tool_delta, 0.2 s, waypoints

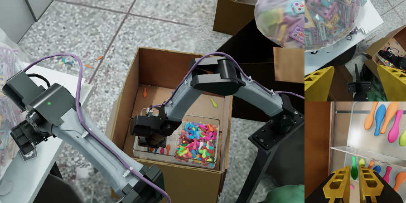R -24 1232 731, -31 91 27, 95 31 3, 14. L -261 792 504, -28 89 37, 78 -2 63, 93. Camera 1094, 0 80 60, 100 0 0

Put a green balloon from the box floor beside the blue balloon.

R497499498501497500486 L500500500500500500500
